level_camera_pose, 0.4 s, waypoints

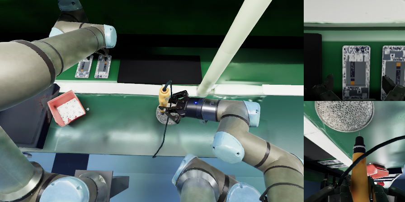R 41 592 255, -81 50 32, -37 0 -93, 31. L -301 682 562, 1 100 0, -100 1 3, 87. Camera 783, -1 91 42, 100 1 0
R510648314419550532463500407031 L425671391501600500400501503087

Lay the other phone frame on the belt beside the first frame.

R506651313430563532450488414000 L425671391501600500400501503088
